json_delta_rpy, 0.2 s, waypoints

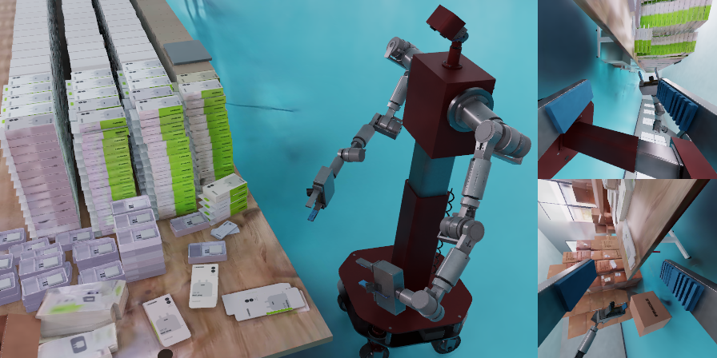R 480 73 128, 62 72 -31, -20 -24 -95, 74. L 394 400 110, 36 -89 -27, 11 -25 96, 74. Base. Head 0 54. Camera 941 1571 1339, -16 -81 -56, -98 20 0

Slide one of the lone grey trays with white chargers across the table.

{"right": {"position": {"x": -0.1, "y": 0.1, "z": 0.2}}, "left": {"position": {"x": -0.1, "y": 0.0, "z": -0.2}, "rotation": {"roll": 0.2, "pitch": -0.1, "yaw": 0.0}}, "base": {"forward": 6.7, "left": 8.0, "turn_left": -0.7}, "head": {"pan": 0.0, "tilt": -0.2}}
